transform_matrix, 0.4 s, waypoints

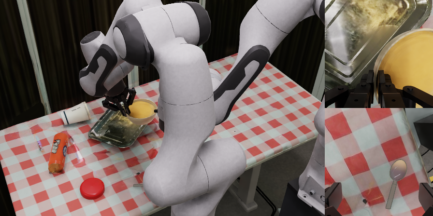R 269 169 133, 4 4 -100, -92 39 -2, 85. L 536 199 116, -6 -27 -96, -18 -94 28, 5. Camera -538 626 1059, 69 -37 -63, -47 -88 0
right matrix: -0.392 -0.919 0.039 0.269 -0.918 0.394 0.040 0.169 -0.052 -0.020 -0.998 0.133; gripper: 0.085
left matrix: 0.982 -0.179 -0.063 0.536 -0.190 -0.943 -0.273 0.199 -0.011 0.280 -0.960 0.116; gripper: 0.005

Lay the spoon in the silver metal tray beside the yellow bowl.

right matrix: -0.551 -0.835 0.000 0.272 -0.835 0.551 0.000 0.242 0.000 0.000 -1.000 0.055
left matrix: 0.983 0.177 0.051 0.600 0.185 -0.944 -0.272 0.211 0.000 0.277 -0.961 0.104; gripper: 0.000
